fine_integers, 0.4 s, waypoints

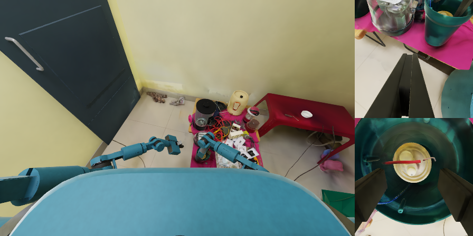R 423 -206 123, 0 0 -100, -80 61 0, 57. L 457 -32 176, 19 -64 -74, -96 -27 -1, 0. Base. Camera 64 2 1095, 60 0 -80, 0 -100 0
42327,-20626,12336,13928,-28129,10,5712,45717,-3213,17642,20650,-15676,7979,0,0,0,0

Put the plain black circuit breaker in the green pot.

42136,-20658,14320,13872,-28118,-25,5626,45713,-3199,17634,20658,-15682,7957,0,-1,-1,1
